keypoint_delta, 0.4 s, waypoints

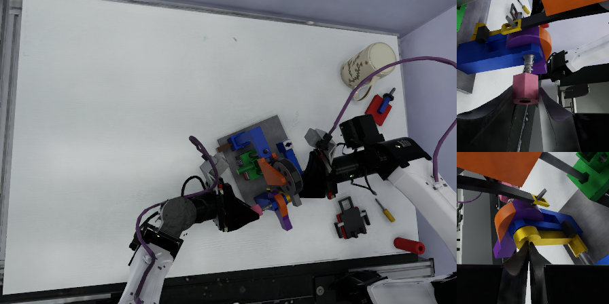R 295 579 -22, -90 36 -26, 13 77 62, 0. L 193 585 -59, 98 8 20, 14 -94 -30, 26. Camera 700, 23 97 12, 97 -23 0

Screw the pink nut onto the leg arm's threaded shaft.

L508496503495527507502478492
